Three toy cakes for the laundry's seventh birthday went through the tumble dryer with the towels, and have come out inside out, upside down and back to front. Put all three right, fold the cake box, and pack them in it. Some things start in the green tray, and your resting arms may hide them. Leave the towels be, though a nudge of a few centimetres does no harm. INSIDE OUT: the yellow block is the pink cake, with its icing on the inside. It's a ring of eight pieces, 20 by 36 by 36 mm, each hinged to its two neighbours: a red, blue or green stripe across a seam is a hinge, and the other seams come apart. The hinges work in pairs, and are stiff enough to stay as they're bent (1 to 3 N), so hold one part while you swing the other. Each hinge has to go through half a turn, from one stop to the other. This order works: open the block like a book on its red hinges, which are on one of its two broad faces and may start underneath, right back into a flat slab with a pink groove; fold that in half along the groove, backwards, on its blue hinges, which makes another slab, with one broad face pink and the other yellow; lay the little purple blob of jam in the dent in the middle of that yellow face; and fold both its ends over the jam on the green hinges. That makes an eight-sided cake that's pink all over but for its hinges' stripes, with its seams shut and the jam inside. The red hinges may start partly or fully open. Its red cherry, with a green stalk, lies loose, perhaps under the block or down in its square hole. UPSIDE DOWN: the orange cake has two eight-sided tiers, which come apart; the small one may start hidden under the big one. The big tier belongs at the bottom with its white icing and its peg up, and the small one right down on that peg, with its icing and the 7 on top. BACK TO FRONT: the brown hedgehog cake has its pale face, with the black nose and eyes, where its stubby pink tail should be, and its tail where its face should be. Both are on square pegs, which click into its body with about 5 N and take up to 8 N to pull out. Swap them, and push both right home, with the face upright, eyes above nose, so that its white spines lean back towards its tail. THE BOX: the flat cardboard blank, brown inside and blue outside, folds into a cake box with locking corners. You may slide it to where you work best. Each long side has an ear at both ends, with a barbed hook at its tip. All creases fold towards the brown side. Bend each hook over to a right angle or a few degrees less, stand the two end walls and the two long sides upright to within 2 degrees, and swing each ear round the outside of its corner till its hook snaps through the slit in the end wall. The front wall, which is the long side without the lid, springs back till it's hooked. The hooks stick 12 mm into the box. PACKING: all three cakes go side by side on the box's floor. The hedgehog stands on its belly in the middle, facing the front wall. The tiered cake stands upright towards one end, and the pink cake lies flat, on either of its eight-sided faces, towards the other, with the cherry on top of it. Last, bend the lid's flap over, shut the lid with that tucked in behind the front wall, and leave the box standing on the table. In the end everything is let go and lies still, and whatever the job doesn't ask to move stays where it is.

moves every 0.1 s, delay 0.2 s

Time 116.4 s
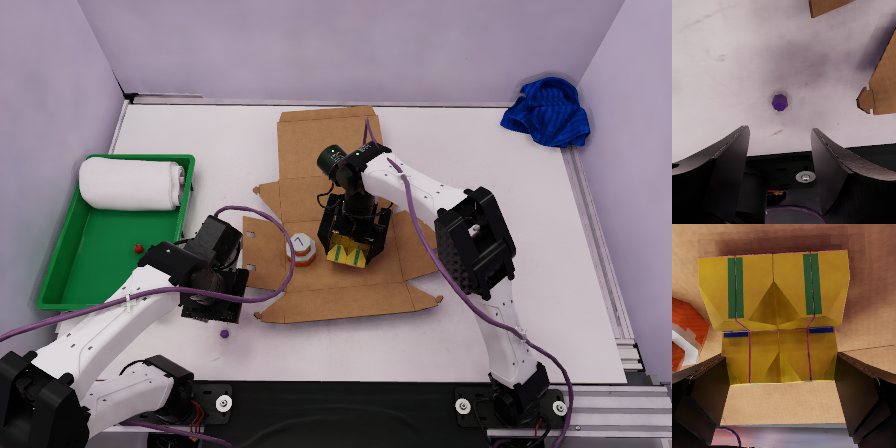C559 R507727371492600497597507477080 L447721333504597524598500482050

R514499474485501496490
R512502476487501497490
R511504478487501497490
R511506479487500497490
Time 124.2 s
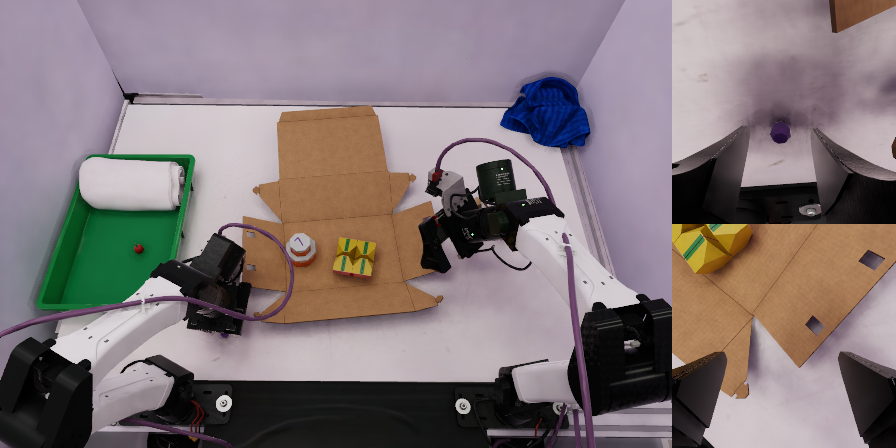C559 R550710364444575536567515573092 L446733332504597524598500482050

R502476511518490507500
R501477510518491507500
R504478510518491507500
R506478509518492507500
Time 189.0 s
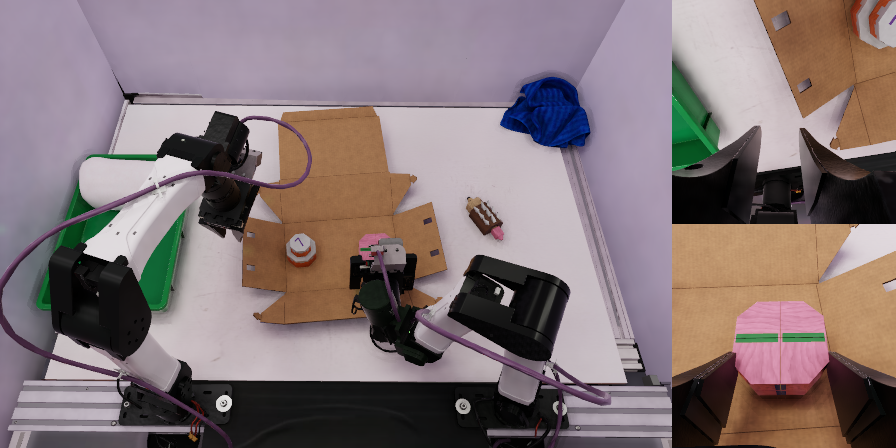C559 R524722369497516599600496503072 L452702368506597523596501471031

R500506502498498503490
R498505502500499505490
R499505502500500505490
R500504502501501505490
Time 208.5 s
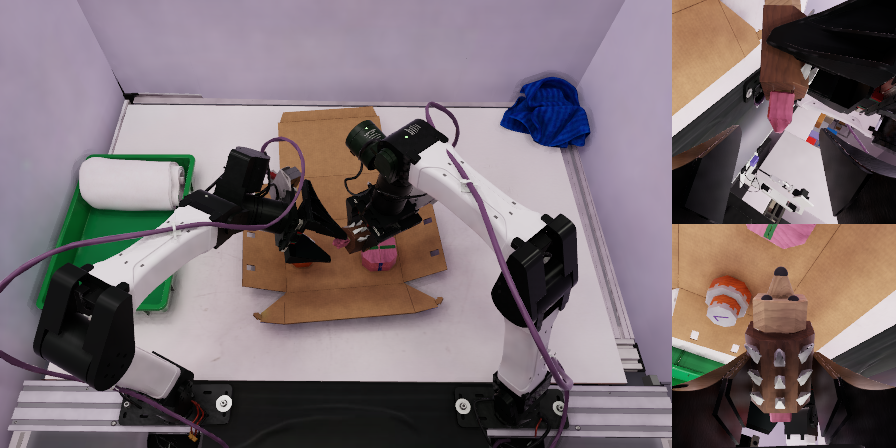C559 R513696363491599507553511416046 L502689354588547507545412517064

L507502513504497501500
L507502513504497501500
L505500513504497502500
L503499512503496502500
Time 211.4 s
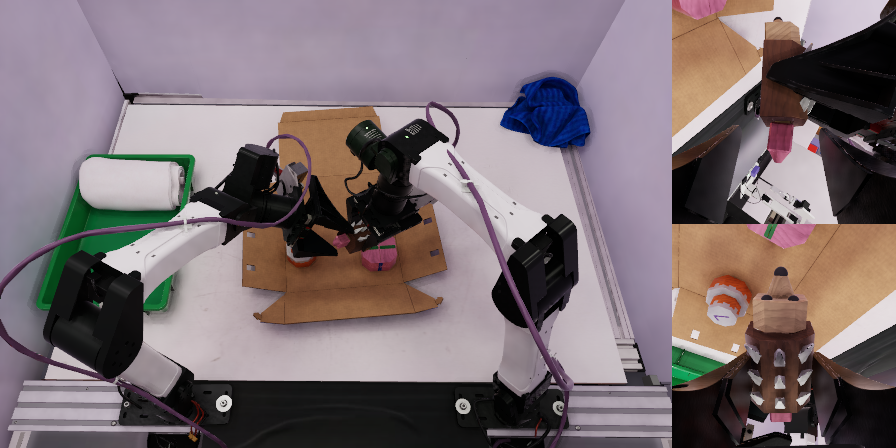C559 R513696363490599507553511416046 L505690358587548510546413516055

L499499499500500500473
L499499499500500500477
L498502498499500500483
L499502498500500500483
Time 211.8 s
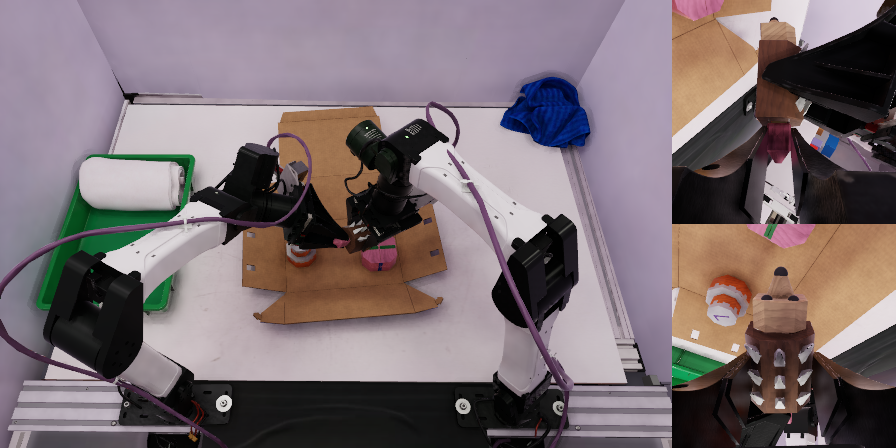C559 R513696363490599507553511416046 L505690358588547510546412515017

L499501498500500500483
L499501498
L499501498
L499501498
L499501498
L499502498
L499501498
L499502498
L499501498
L499501498
L499501498
L499501498
L499501498
L499501498
R505503503501501498490 L495497492499501499490
R511505506501502495490 L491492487498503498490
R510505506501502495490 L492492486498503499490
R514507508502502493490 L490489481497504498490
R517508511503503491490 L489488480496505497490
R518509512503503491490 L489487480496505496490
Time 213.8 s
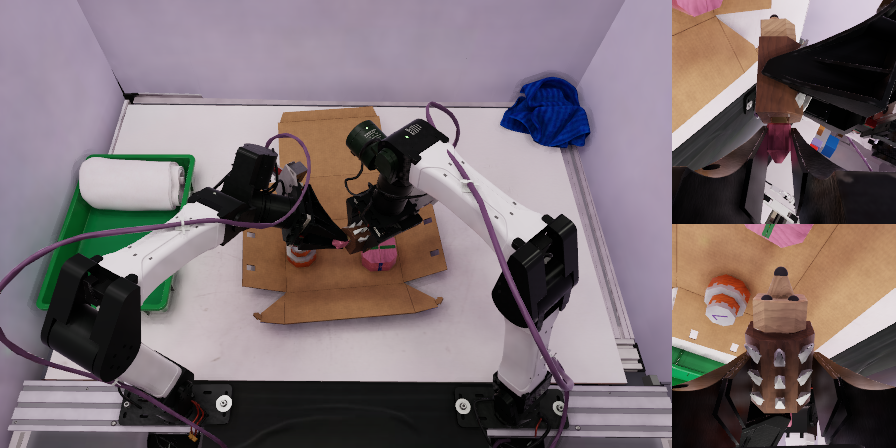C559 R513696363491599507553511416046 L504689357587548510546412515017

R514508509502502493490 L491492483497505497490
R512509507502502494490 L492495484497505497490
R511509507501502494490 L492496485497505498490
R512510506501502493490 L492495485496504497490
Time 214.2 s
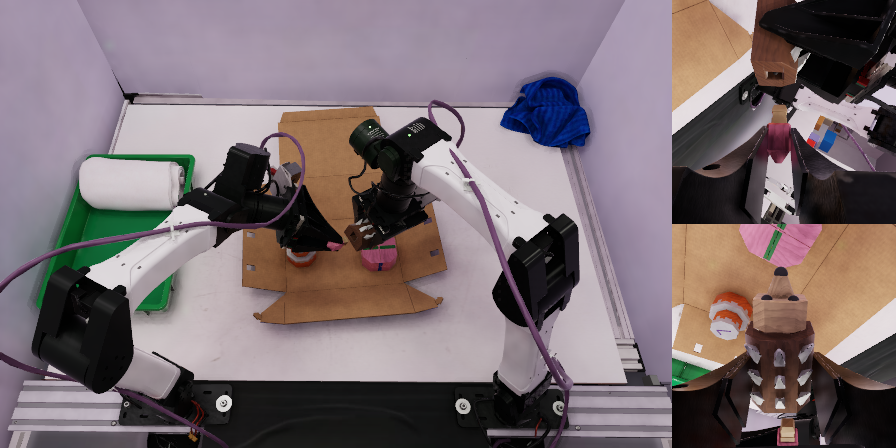C559 R517697365496599510552511415046 L502686354588546508544412515017

R513510506501502493490 L492493485497504497490
R513511506500502493490 L492492484497505497490
R512511505500502493490 L493493485497504497490
R511511504499502494490 L494495488497504498490
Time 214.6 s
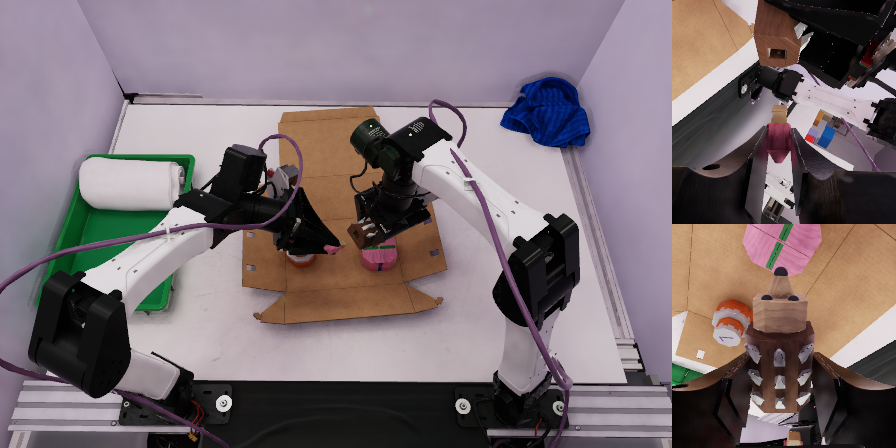C559 R518697366499599512552511415046 L501684352589545506544412516017

R509511503499501495490 L495497490498503498490
R507510502499501495490 L496498491498503498490
R507510502499501496490 L496497493498503498490
R507511502499501496490 L496498493498503498490
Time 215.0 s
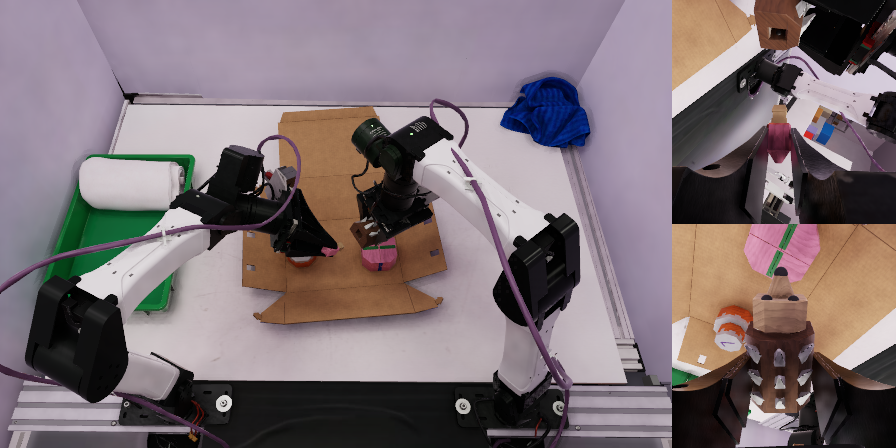C559 R519697367500599513551511415046 L500684351589545505544412517017

R506510502499501496490 L496498493498503498490
R506510501498501496490 L497497493499503498490
R507511501498501496490 L497497493499503498490
R506510501498501496490 L497497493499503498490
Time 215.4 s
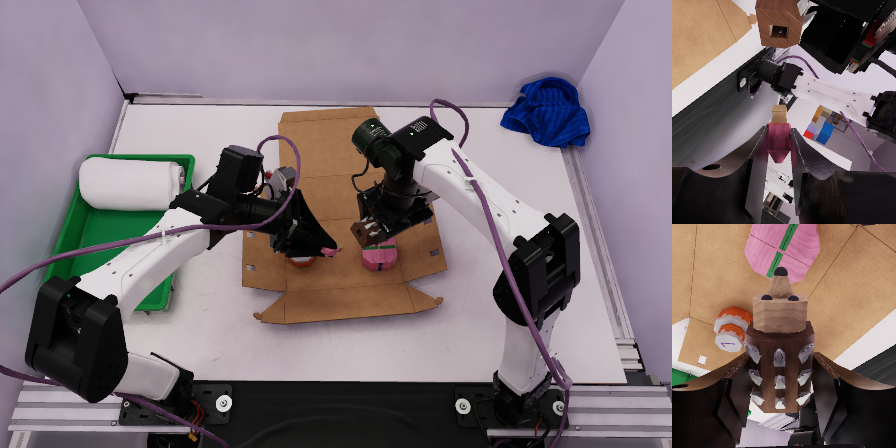C559 R519697367500599513551511415046 L500684351589545505544412517017

R506510502499501496490 L497497493499503498490
R506510501499501496490 L497497493499503498490
R506510501499501496490 L497497493499503498490
R506510501499501496490 L497497494499502498490
R506510501499501496490 L498498496
R506510501498501496490 L499500497
R506510501498501496490 L500501498
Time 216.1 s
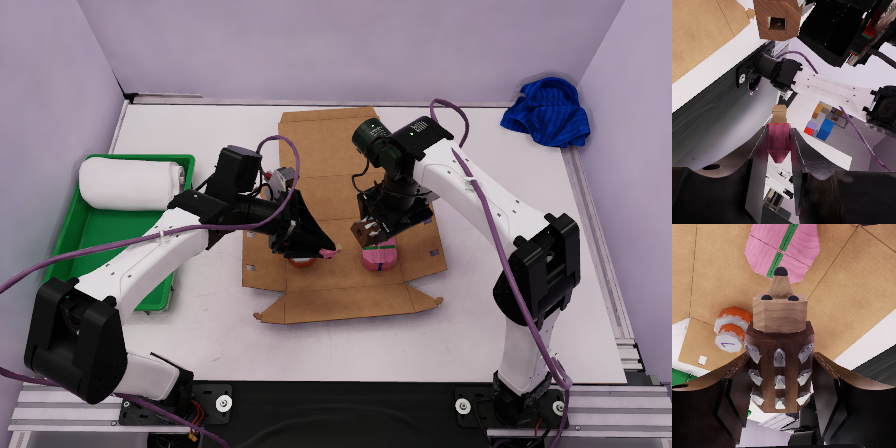C559 R520697367501599513551511415046 L499683349590544503543411516017

R504508501499501497490 L500502499
R503508501498500497490
R503508501498500497490
R503508501
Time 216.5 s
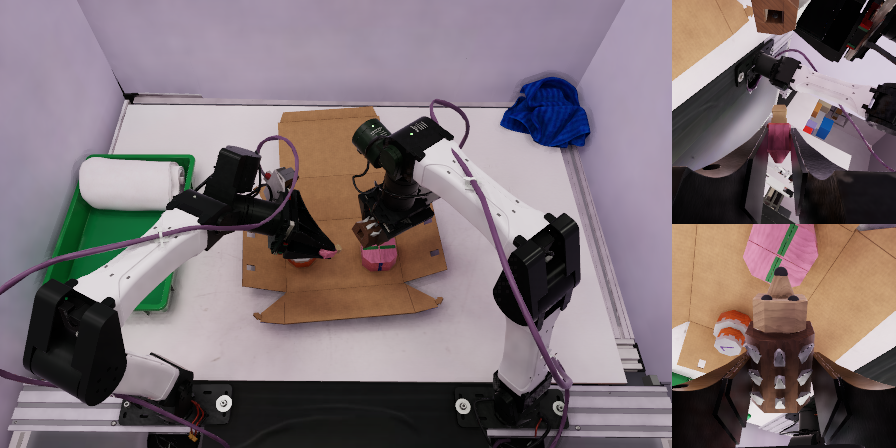C559 R520698367502599513551510415046 L499683349590544503543411516017

R503508501
R502508501
R502508501
R502508501
R502508501
R502508501
R502507500
R502505500
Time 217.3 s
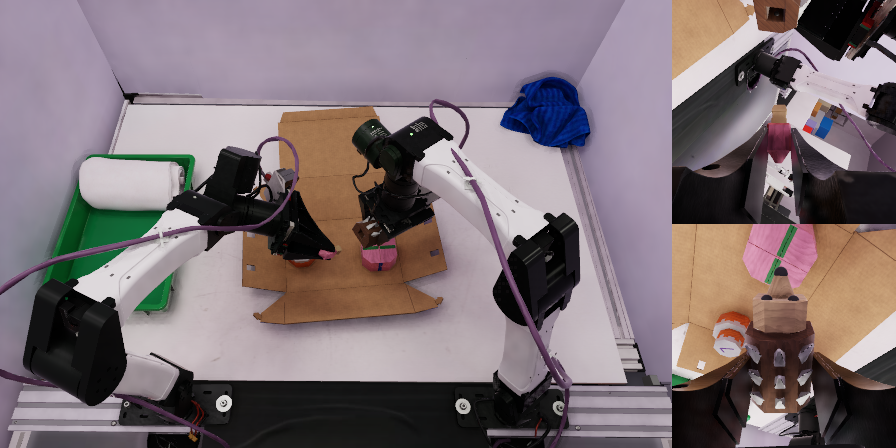C559 R521698367503599513551510414046 L499683349590544502543411516017

R501502500
hold
hold
R499499499502496502490 L486498506502499502490
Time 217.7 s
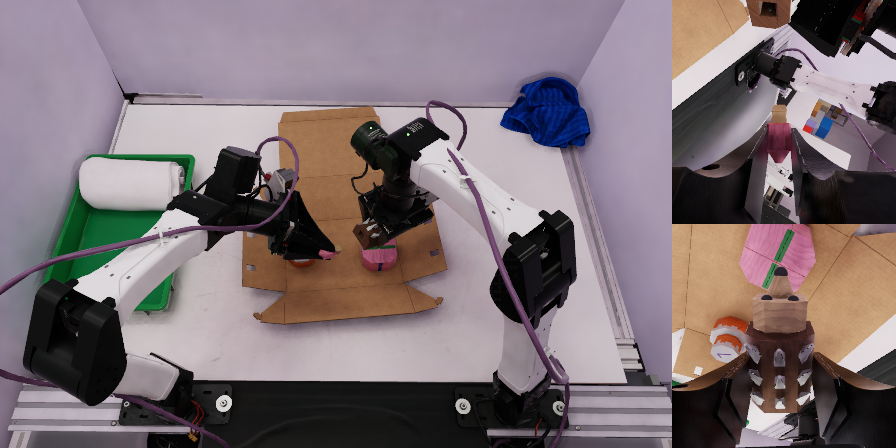C559 R521700367504599511551508414046 L499683349590544502543411516017

R497498498503491503490 L472497512505498505490
R496498498504489504490 L468496513506498506490
R492492499507486506490 L470497520511497510490
R489487500509484508490 L474501524515498513490
R489485500509485509490 L481504522513498513490
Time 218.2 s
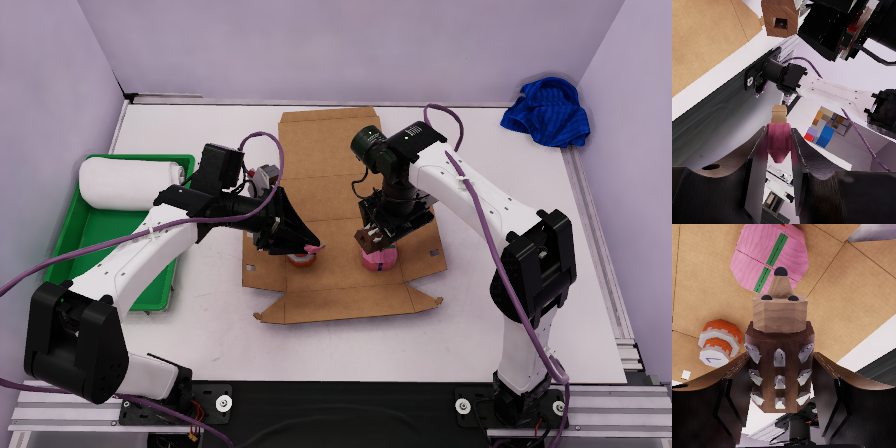C559 R522702366505599510555506417046 L492684353588547507545412517017

R488484500509484510490 L477511530514496516490
R486485499509482510490 L475517535515494518490
R486487498507485509490 L478515532513495517490
R485486498508483510490 L475515536515494518490
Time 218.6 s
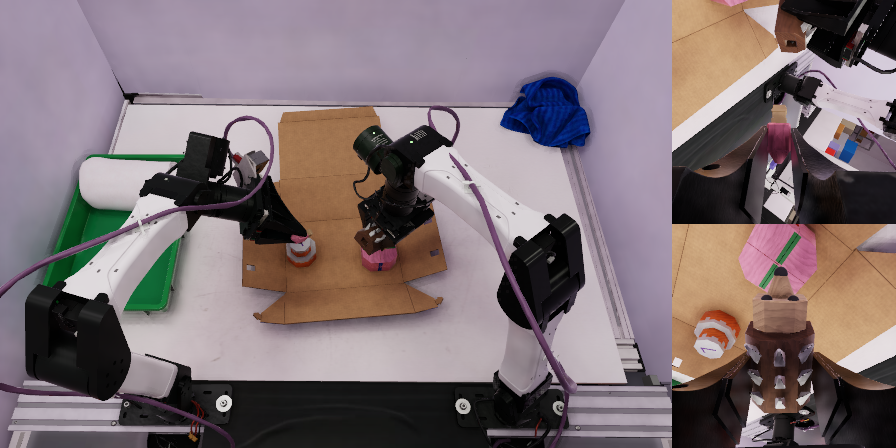C559 R521702366501599515564511424046 L486684358584553515552415507017

R484486498508482511490 L474514539516494519490
R485486498508484510490 L477512535514494517490
R483484498509483511490 L474513539515493518490
R482484499509482512490 L472513542517493519490
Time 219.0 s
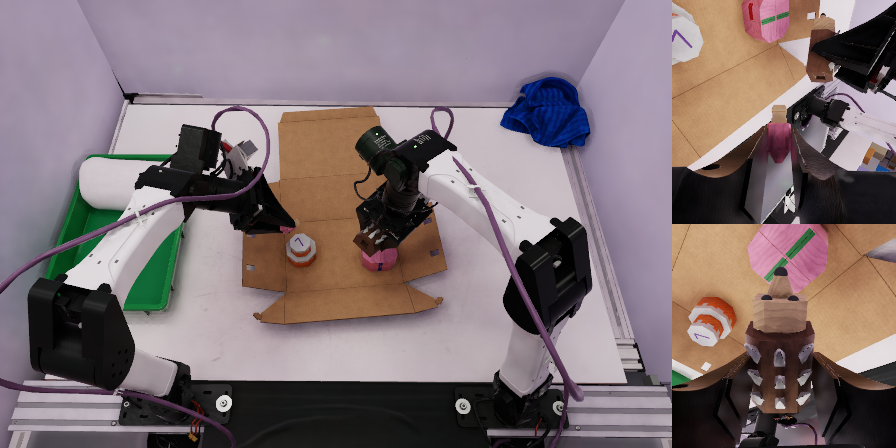C559 R520701366495598518573516434046 L480688366575561525563422500017

R483485498508484511490 L476509540516493517490
R482484498509482511490 L473508545518493518490
R482484498509481512490 L472508548520492519490
R483484498509483511490 L475505543518493516490
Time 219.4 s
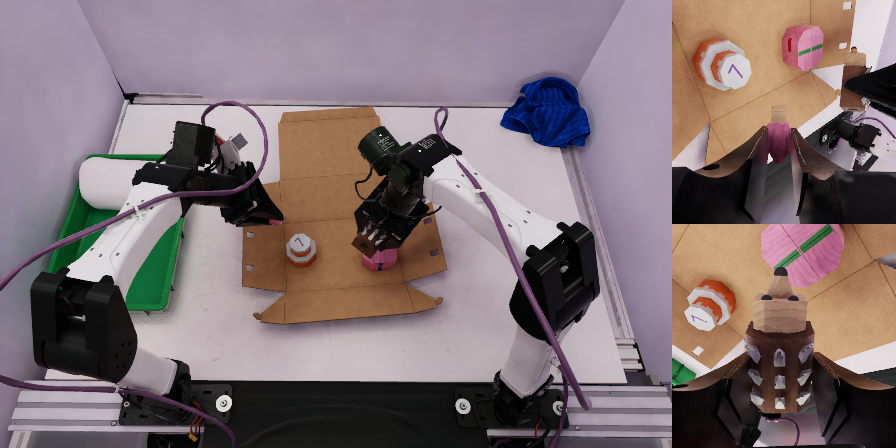C559 R519701365488597521580522444046 L474693373565567535573431496017

R482483498509482511490 L472506547519492517490
R481482499510481512490 L470508548520492519490
R482483499509483511490 L473509543517493517490
R483484498510482512490 L470511544517492518490
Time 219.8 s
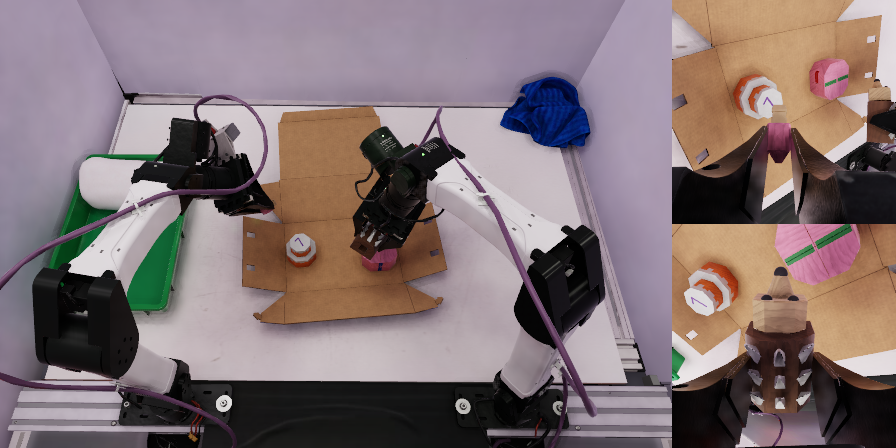C559 R517700365481596523585527455046 L468696382555569547581441491017

R482483498510481512490 L468514545517491519490
R484483499510483511490 L471513539515492517490
R484482501511482511490 L469515540516491518490
R485483502512482511490 L467514543517491519490
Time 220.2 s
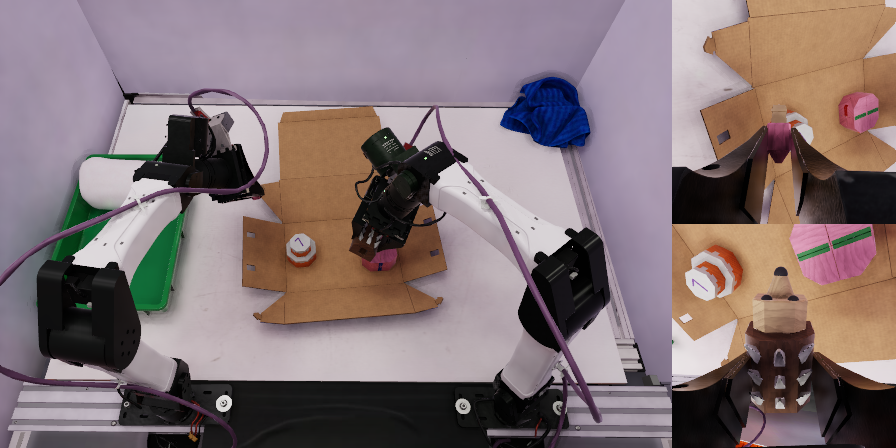C559 R516700364475594523589532468046 L462698392544567560588454487017

R487484501511484511490 L471511539515491517490
R486483501512482511490 L468511542516490518490
R486482502513481511490 L466511544518490519490
R487482503512483511490 L470508539516491517490
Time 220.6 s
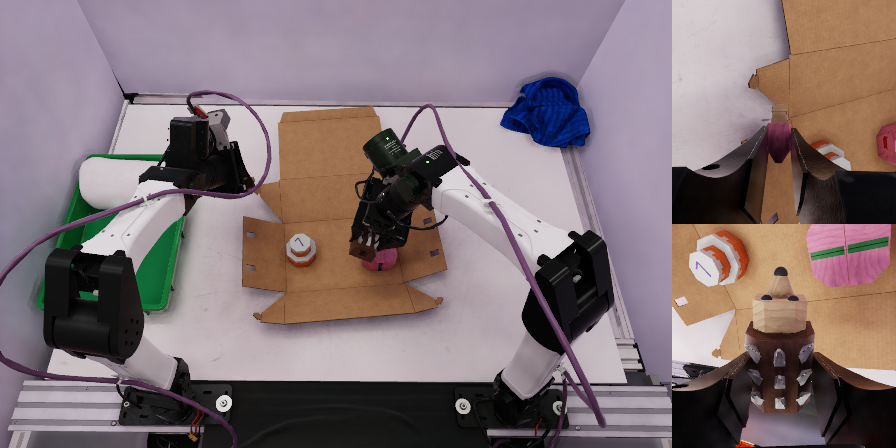C559 R514700363468592524592536483046 L456703401531564570594468487017

R487482503513483511490 L467509541517490518490
R488482504513482511490 L466508544519490519490
R488482504512484511490 L469505539517491516490
R487482504512484511490 L471514535516491515490
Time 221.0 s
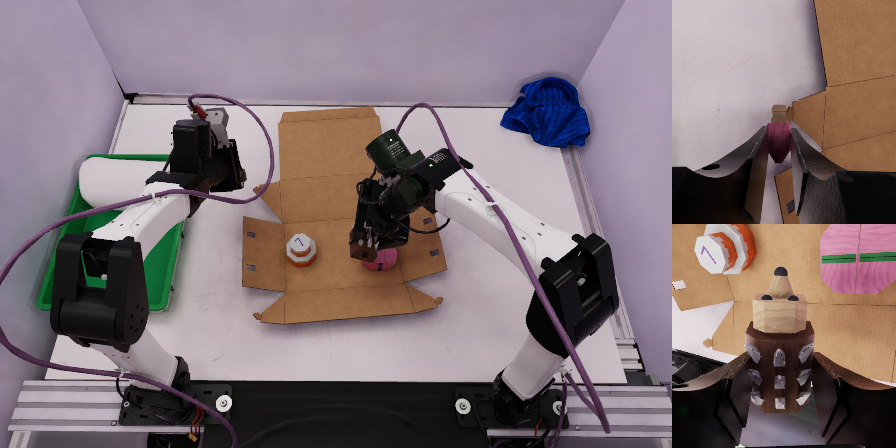C559 R514700363463590524592539496046 L450707409522559578597481487017

R487482504512483511490 L473520532515491514490
R487482503512483511490 L475524530515491513490
R487482503513482512490 L480530524511492510490
R488481503514481512490 L484526519510493507490
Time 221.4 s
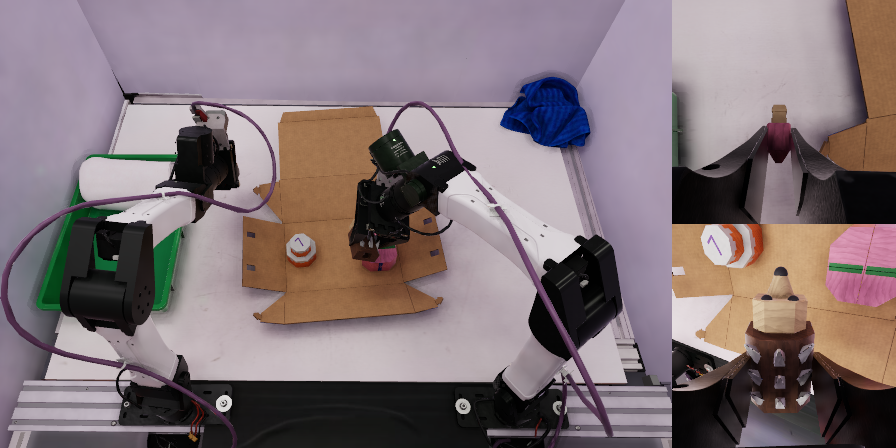C559 R513700363458588524591541509046 L445714416513552585599493490017

R488481502513483512490 L487517516509494505490
R487480503513483512490 L489512514509495504490
R486480503512484511490 L490510512508495503490
R487481503512485511490 L490510511506495503490
